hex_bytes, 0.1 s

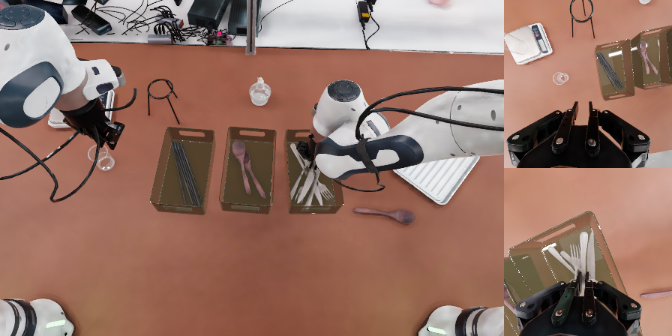R 210 916 471, 1 100 1, 92 0 -40, 12. L -334 697 413, 0 100 0, 97 0 -25, 27. Camera 961, 2 89 45, 100 -2 0

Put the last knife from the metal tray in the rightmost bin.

800800800800800800FFF800800800800800800B2D
